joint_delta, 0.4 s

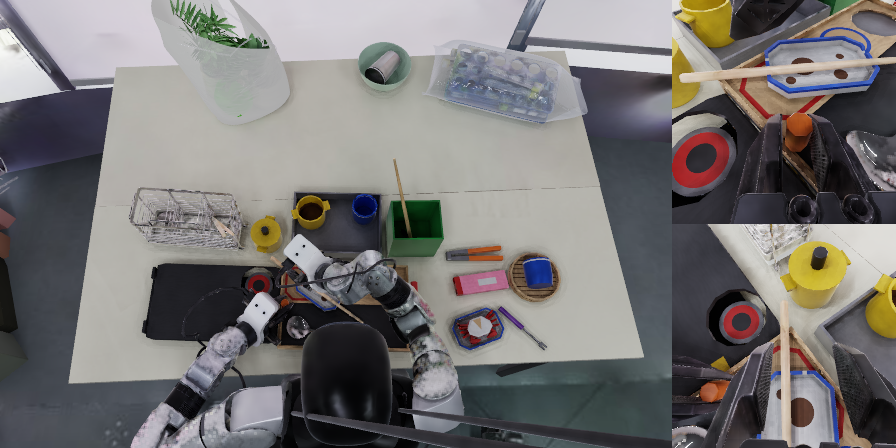R joints -61 -5 22 -7 88 87 -55, 289 86 101, 46 53 -71, 77 -64 2, 40. L joints 19 63 -3 -42 -44 21 -13, 218 112 62, 62 -61 -50, -70 -71 0, 16. Camera -26 20 1103, 37 -1 -93, -3 -100 0

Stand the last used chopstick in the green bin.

R501504513501500493512499 L500500500500500500500494
